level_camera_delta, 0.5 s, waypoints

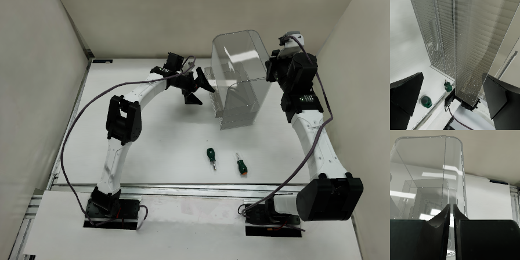R 249 569 570, -17 17 97, 98 -1 18, 4. L 38 791 599, 82 57 11, 56 -82 10, 88. Camera 913, -1 88 47, 100 1 0

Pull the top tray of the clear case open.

R500510498496500500499 L403508483498498511499
